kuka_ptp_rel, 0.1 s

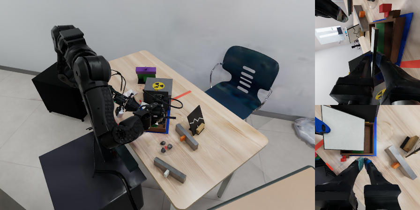R joints -12 53 -13 102 37 29 -36, 243 -172 122, 37 45 -81, 77 -64 0, 0. L joints 8 -20 47 89 88 -4 -1, 219 -44 92, 61 -66 -45, -25 37 -89, 6. Camera -124 -718 825, 41 61 -68, 83 -56 0

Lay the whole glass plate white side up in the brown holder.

L: PTP_REL {A1 -0.02, A2 -0.10, A3 0.05, A4 0.08, A5 -0.12, A6 0.02, A7 0.03}
L: GRIP(0.0)
